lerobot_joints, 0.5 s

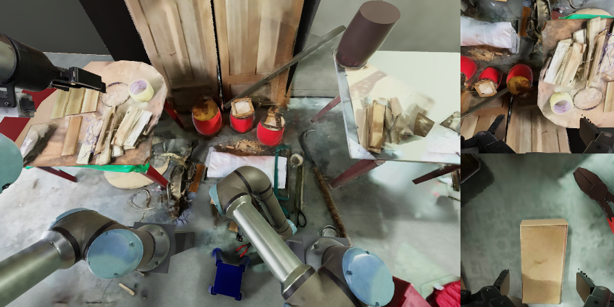R joints 130 20 114 -237 -81 -38, 93 -5 49, 4 26 -97, -99 17 0, 80. L joints 73 -126 113 -104 -81 -15, 375 387 953, 47 3 -88, -2 100 2, 88. Camera 79 0 1292, 38 6 -92, 7 -100 -4
{"right_j1.pos": 130.4, "right_j2.pos": 20.3, "right_j3.pos": 113.9, "right_j4.pos": -236.5, "right_j5.pos": -80.8, "right_j6.pos": -38.3, "right_grip.pos": 91, "left_j1.pos": 72.9, "left_j2.pos": -126.0, "left_j3.pos": 112.7, "left_j4.pos": -103.6, "left_j5.pos": -81.2, "left_j6.pos": -14.9, "left_grip.pos": 100}

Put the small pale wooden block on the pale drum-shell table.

{"right_j1.pos": 130.5, "right_j2.pos": 23.3, "right_j3.pos": 109.4, "right_j4.pos": -235.1, "right_j5.pos": -80.8, "right_j6.pos": -38.3, "right_grip.pos": 91, "left_j1.pos": 72.9, "left_j2.pos": -126.0, "left_j3.pos": 112.7, "left_j4.pos": -103.6, "left_j5.pos": -81.2, "left_j6.pos": -14.9, "left_grip.pos": 100}
